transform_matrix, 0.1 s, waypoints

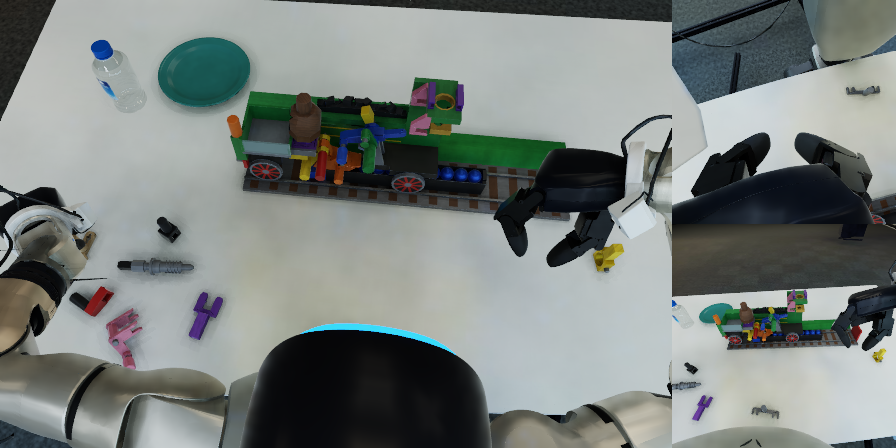R 235 -181 205, -47 11 -88, 19 98 2, 24, tips -15 63 132, -15 95 129, -51 38 63. L 239 442 42, 1 1 -100, 80 60 1, 12, tips 2 70 124, 4 89 130, 43 37 57. Camera -4 10 699, 44 6 -90, 14 -99 0
right matrix: -0.861 0.192 -0.471 0.235 0.160 0.981 0.108 -0.181 0.482 0.017 -0.876 0.205; gripper: 0.024; thumb: -0.015 0.063 0.132; index: -0.015 0.095 0.129; middle: -0.051 0.038 0.063
left matrix: -0.597 0.802 0.009 0.239 0.802 0.597 0.007 0.442 0.001 0.012 -1.000 0.042; gripper: 0.012; thumb: 0.002 0.070 0.124; index: 0.004 0.089 0.130; middle: 0.043 0.037 0.057

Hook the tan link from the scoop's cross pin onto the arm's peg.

right matrix: -0.861 0.193 -0.471 0.235 0.162 0.981 0.105 -0.181 0.482 0.014 -0.876 0.205; gripper: 0.030; thumb: -0.015 0.064 0.132; index: -0.015 0.094 0.129
left matrix: -0.597 0.802 0.004 0.235 0.802 0.597 0.000 0.434 -0.002 0.003 -1.000 0.062; gripper: 0.000
